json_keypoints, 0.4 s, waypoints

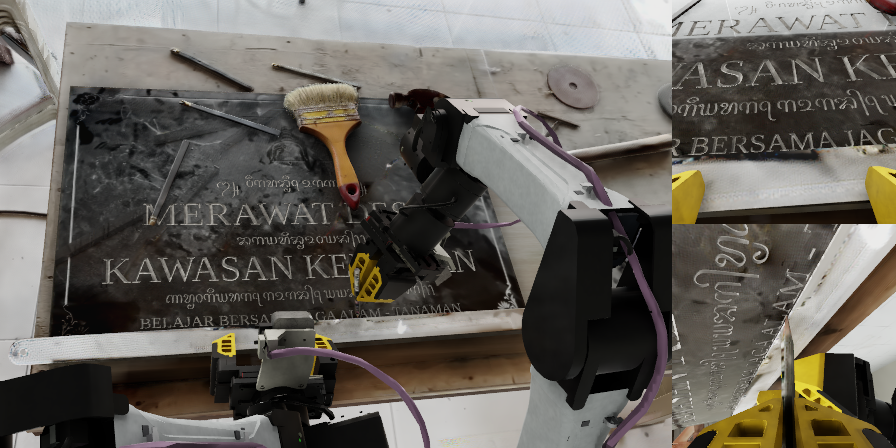R 301 -172 76, -44 42 -79, -85 -48 22, 6. L 245 -68 31, 90 9 -43, 10 -100 0, 84. Camera 2 7 719, 51 -19 -84, -1 -98 22
{"right": {"points": [354.0, -221.9, 171.0, 312.0, -165.5, 72.9, 290.3, -177.8, 78.5]}, "left": {"points": [137.1, -78.4, 82.7, 249.9, -120.0, 31.0, 240.0, -16.3, 31.0]}}

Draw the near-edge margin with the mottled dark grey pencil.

{"right": {"points": [353.1, -276.7, 170.1, 308.6, -228.8, 69.0, 291.9, -238.9, 73.5]}, "left": {"points": [133.2, -71.2, 65.1, 239.9, -112.5, 1.3, 231.7, -8.0, 6.3]}}
